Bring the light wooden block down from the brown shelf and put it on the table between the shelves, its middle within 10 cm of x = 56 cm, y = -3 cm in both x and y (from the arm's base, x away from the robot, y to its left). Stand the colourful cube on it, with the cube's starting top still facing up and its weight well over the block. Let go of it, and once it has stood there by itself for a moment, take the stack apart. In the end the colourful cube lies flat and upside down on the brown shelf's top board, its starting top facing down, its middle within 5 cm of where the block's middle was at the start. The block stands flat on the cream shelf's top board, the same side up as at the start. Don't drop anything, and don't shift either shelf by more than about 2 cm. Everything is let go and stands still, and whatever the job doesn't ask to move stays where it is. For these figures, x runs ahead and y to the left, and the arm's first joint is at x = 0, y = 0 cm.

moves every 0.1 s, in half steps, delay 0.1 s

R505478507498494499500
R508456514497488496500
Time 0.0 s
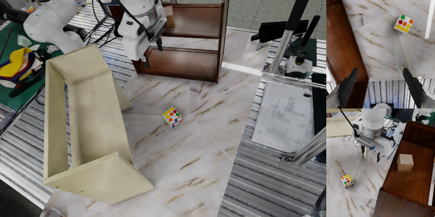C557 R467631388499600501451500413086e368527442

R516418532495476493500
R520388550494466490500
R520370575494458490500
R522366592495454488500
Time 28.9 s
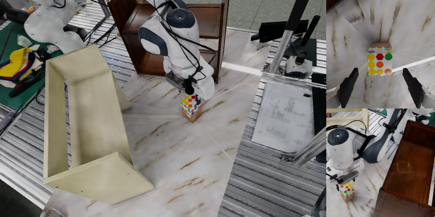C557 R496659361500600499568499427085e406546422

hold
hold
hold
hold
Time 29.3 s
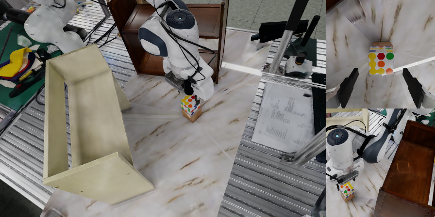C557 R495659361500600500568500427085e406546422

R504500500
R504500500
R505500498
R505500498
R504500497
R504500497
R504500497
R503502499
R503502499
R503504499
R503504499
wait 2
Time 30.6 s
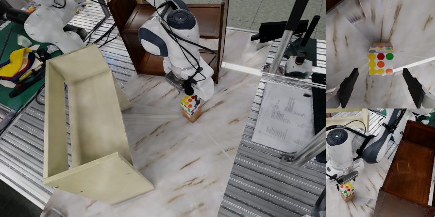C557 R495659361500600500568501426085e406547421

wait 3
R500522500
R499542502
R500550500
R503552499
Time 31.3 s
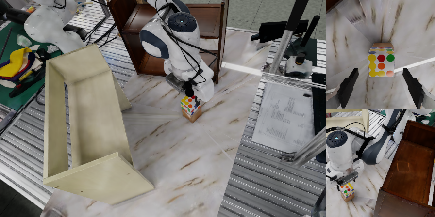C557 R495662361499600501568502426085e407548421

R505548496
R505540496
R505532496
R505526496496498495500
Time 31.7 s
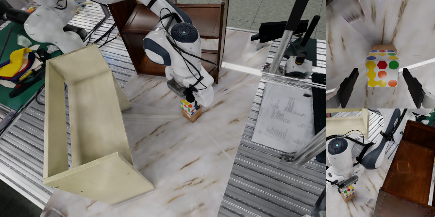C557 R495669361498600502567503426085e410550420

R505518496496498495500
R505516496496498495500
R504518497
R502520497
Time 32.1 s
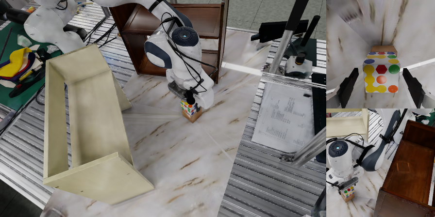C557 R495672361498600501567502426085e411552419

R502518497
R502514497497498496460
R502508497497498496460
R504504497498498495460
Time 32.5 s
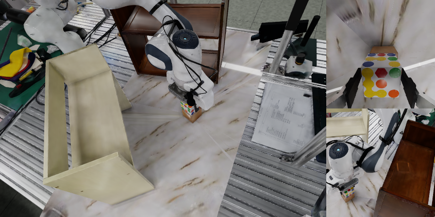C557 R495674361498600501567502426063e411552419

R504502497498498495460
R503502499497498496460
R501502498497498496460
hold
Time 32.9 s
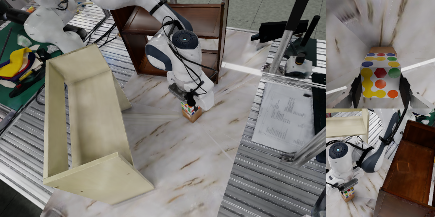C557 R496674361499600501567501426056e411553418

R495504502
R494504503
R494502503
R494502503
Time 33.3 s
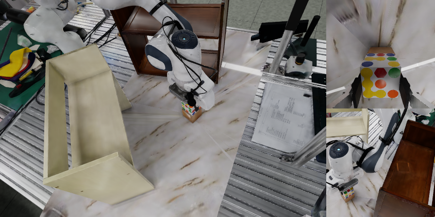C557 R496674360500600500568500427056e411553418

R494502503
R492502502
R492502502
R496476503
R500450504503498499490
R497420521513494489490
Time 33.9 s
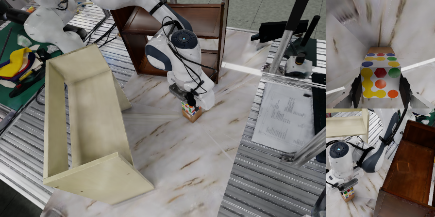C557 R496674360500600500568500427056e411552418

R493390537523488479490
R483376555532484472490
R472374567537482470490
R467378576540480470490
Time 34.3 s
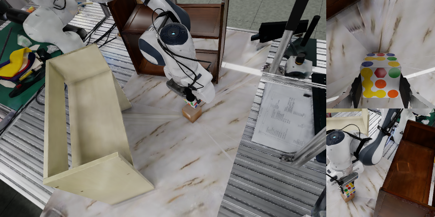C557 R498663364512599510572499430056e405547418

R466384582542480471490
R468384585542480471490
R470384586543478469490
R471380589544478470490
